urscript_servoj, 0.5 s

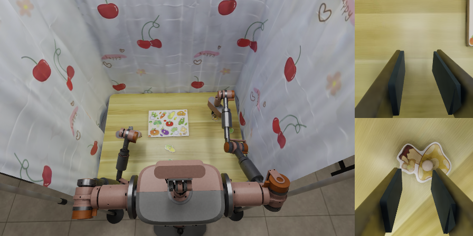R joints 149 -100 -75 -43 -21 96 51, 627 -272 47, 8 -5 -100, -80 -60 -3, 27. L joints -96 -100 116 -123 16 114 -17, 448 308 90, 34 0 -94, 0 -100 0, 25. Camera -122 6 1382, 48 0 -88, -2 -100 -1
servoj([2.6050, -1.7464, -1.3100, -0.7483, -0.3593, 1.6733, 0.8827]) # right
rq_move(168) # right
servoj([-1.6766, -1.7398, 2.0222, -2.1467, 0.2846, 1.9820, -0.2954]) # left
rq_move(172) # left

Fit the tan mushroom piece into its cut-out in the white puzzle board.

servoj([2.6097, -1.7510, -1.2561, -0.7489, -0.4180, 1.6943, 0.9592]) # right
rq_move(167) # right
rq_move(170) # left
